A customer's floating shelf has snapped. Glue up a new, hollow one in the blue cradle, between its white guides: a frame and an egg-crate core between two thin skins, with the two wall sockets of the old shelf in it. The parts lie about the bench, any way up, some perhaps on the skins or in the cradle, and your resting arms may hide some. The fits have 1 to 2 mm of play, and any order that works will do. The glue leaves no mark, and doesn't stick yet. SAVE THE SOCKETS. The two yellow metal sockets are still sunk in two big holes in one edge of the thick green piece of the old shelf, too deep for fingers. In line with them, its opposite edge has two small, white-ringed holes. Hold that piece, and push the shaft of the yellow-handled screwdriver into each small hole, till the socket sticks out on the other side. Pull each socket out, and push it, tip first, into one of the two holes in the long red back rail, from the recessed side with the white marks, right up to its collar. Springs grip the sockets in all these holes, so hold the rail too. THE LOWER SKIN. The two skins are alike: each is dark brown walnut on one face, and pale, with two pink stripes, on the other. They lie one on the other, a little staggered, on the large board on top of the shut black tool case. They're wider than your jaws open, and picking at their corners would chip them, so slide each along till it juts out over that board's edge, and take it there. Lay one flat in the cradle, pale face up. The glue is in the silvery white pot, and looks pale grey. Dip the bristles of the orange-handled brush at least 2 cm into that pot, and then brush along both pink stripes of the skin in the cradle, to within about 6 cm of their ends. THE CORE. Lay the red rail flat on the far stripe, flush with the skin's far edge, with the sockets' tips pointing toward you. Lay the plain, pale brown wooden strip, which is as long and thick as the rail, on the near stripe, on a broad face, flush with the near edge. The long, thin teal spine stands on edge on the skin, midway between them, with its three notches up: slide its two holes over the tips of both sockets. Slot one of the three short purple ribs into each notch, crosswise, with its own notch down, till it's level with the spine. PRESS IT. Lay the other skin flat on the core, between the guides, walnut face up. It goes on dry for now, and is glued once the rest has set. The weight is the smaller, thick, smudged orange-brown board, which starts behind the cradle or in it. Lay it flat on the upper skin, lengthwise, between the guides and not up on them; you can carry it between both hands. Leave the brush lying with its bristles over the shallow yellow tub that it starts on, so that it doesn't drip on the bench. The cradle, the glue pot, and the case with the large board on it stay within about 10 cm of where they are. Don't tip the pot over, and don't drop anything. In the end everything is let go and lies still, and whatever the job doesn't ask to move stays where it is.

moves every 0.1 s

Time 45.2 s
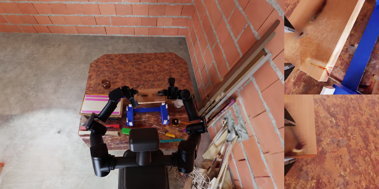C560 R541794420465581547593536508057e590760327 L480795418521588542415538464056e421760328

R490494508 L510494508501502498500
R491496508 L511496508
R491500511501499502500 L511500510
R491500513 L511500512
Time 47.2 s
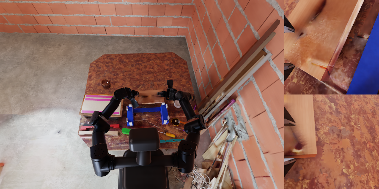C560 R542815428466581548593535507057e587759329 L481816426523588542414538466056e428756332

R488511500 L508509500
R488511499 L508508500
R490512499 L510509500
R490513499 L510511499
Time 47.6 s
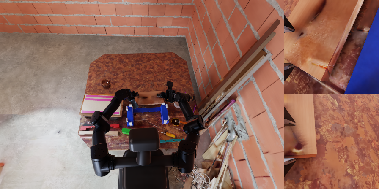C560 R541821428465581548593536508057e586760329 L481822426522588542414538466056e429757332

R490508500 L510507499
R490506500 L510504499
R490505501 L510504500
R493502500 L507502499
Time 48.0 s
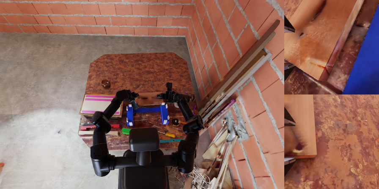C560 R541824428465581548593536508057e585760329 L481825427523588542414538466056e430757332

R496499500 L504499499
R498499499 L501499498
R501499500 L498499498
R504499500 L496499499
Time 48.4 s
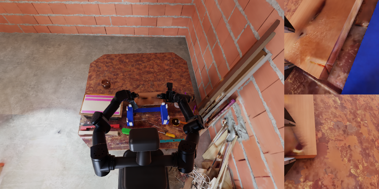C560 R541824428463580548592538509057e585760329 L480824426524587542414540467055e429757332

R506499500 L494500500
R506500500 L496500500
R503500500 L498500499e494496501
R501494500 L500493499e493494502
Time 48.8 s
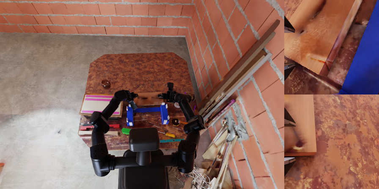C560 R543824427463580547592538509056e586760329 L479824425525587542415540467055e427757332

R501488500 L497487502
R501487502 L500487502
R501487502 L500488501
R500485501 L500486501
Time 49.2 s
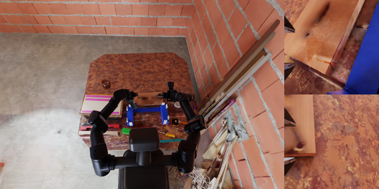C560 R543819427463580547592537509056e587759329 L479820425524588542414539467055e425755332

R500483502 L499484502
R501483502 L499483502
R501483501 L499483501
R500488501 L500488501
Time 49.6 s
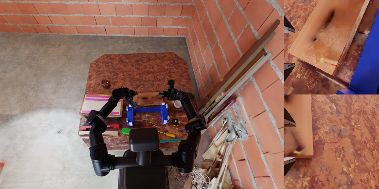C560 R543814427463580547592537509056e588758329 L478814426524587542414540467055e423754332

R500494502 L501495501
hold
hold
hold
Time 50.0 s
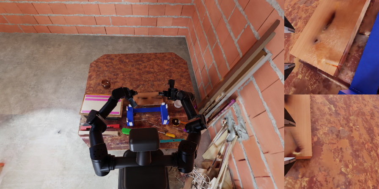C560 R543813428463580548592538509056e588757329 L478813426524587542414540467055e423754332

hold
R500499497500501501500e502503496
R502497489499502503500e507508490
R505494477498502505500e514513480
R511490466498502506500e520517471
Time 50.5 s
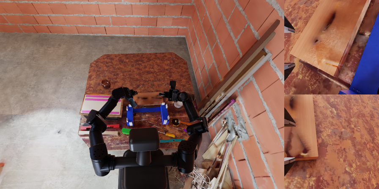C560 R544809422460579547590542506056e593761324 L478813426524587542414540467055e423754332

R518484458498502505500e523519464
R524480452498502503500e525517458
R528476448500501501500e526514455
R530476446501500497500e525510454
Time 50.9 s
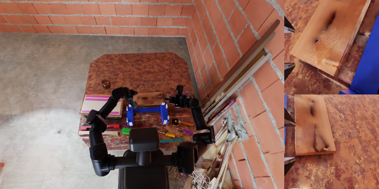C560 R553800405457578546589546504056e602766311 L478813426524587542414540467055e423754332

R528477447502499495500e523505457
R523479453502498494500e519501463
R517484462502497494500e514499472
R510491477501498496500e509499483
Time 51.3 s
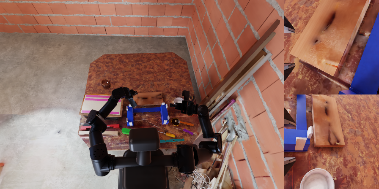C560 R563790386462579548592539508056e610767297 L478813426524587542414540467055e423754332

R504498490e504499492
R501501497
hold
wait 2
L500494500
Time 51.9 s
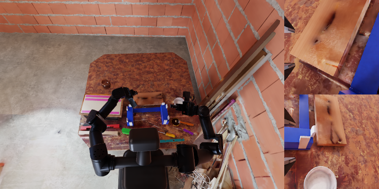C560 R564790385463580548592538509056e611767295 L479813426524587542414540467055e423754332

L500488500
L500488501
L498488501501499500505
L498486501500499500505
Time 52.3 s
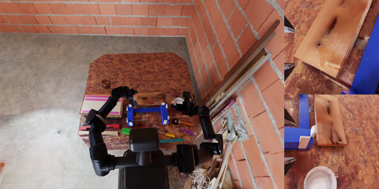C560 R564790385463580548592538509056e611767295 L479808426524588542414539467057e422753332

L498485501
L498487501
L498493501
L498498501
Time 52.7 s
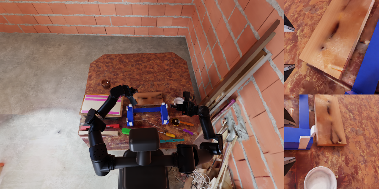C560 R564790385463580548592538509056e611767295 L479804426524587542415540466059e421752333

hold
hold
hold
hold
hold
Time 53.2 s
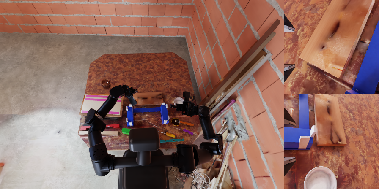C560 R564790385463580548592538509056e611767295 L478804426524587542415540466059e421751333

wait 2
L498499501501501501500e498498500
L493497504504504504500e494493502
L484494509507507507500e489485503
L474492511509509510500e484478504
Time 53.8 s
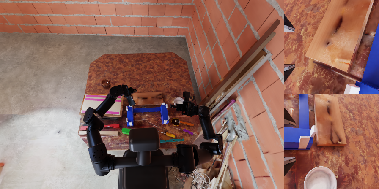C560 R564790385463580548592538509056e611767295 L474803428522586546410536475059e417747333

L463491512509511512500e479472503
L453492510508512514500e476468502
L440493508507511515500e474465499
L431495503504510515500e472464495
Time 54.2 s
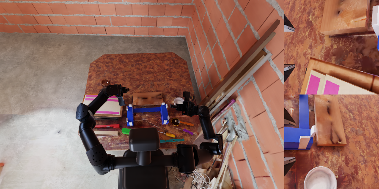C560 R564790385463580548592538509056e611767295 L454801430515584551402521495059e408735333

L424497497501509515500e472465492
L421497492499507513500e473467489
L421498486497505511500e474470486
L427499482496503509500e477475486
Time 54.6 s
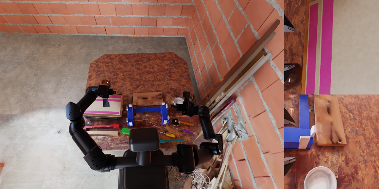C560 R564790385463580548592538509056e611767295 L424800424507588547400505505059e397723328

L438499481495501507500e482480487
L454500483496500505500e487486490
L472499490498500503500e492492493
L489500496e497497497
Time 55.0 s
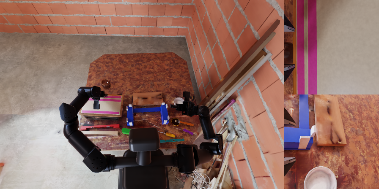C560 R564790385463580548592538509056e611767295 L408800418502590543400500505059e392718324

hold
hold
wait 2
L500506500
L500512500
